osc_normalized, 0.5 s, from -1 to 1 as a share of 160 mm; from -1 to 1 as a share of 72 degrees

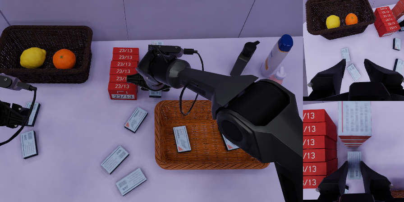R 435 -36 39, 36 -1 -93, -6 -100 -1, 33. L 305 321 135, 48 -15 -86, -29 -96 1, 54. Camera 32 -19 685, 47 -1 -88, -1 -100 0

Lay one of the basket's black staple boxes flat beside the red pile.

[-0.009, -0.006, -0.046, 0.002, 0.003, 0.001, 0.35, 0.000, 0.000, 0.000, 0.000, 0.000, 0.000, -0.08]
